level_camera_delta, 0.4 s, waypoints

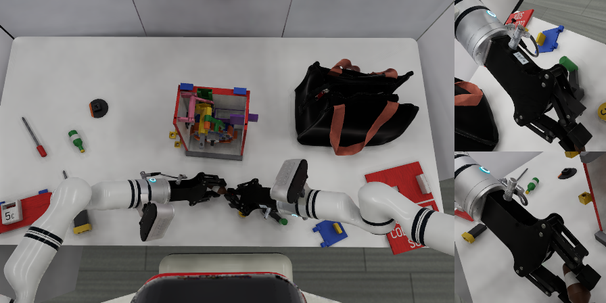R 7 797 104, -80 57 16, 42 35 84, 10. L -28 795 119, 81 57 14, -41 72 -56, 32. Camera 866, 0 97 25, 100 0 0

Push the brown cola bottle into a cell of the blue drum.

R499499503497506502490 L462483503506487499501
